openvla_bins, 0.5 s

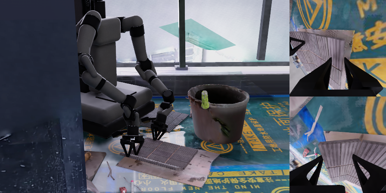R -61 277 1662, -3 100 -5, 43 6 90, 84. L 61 230 1861, -25 95 -19, 37 28 89, 35. Camera 878, 0 -94 -34

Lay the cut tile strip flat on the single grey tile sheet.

130 122 130 96 123 143 209 128 128 128 128 128 128 97
